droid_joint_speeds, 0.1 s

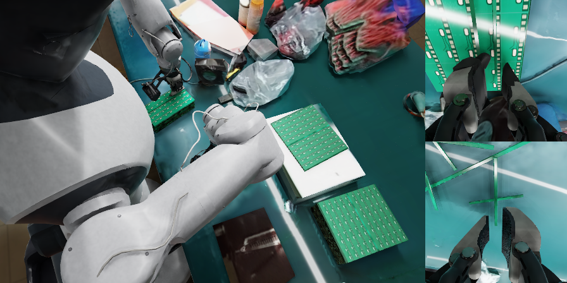R joints 4 -103 -56 -71 -101 -37 -16, 335 27 19, 1 -1 -100, -20 98 -1, 12. L joints -26 -45 72 -107 123 -25 12, 302 335 85, 1 1 -100, -17 99 1, 10. Camera 105 -336 968, 22 40 -89, 88 -48 0

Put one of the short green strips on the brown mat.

[-0.08, 0.00, 0.02, 0.06, -0.05, -0.01, -0.01, 0.91, 0.00, 0.00, 0.00, 0.00, 0.00, 0.00, 0.00, 0.91]
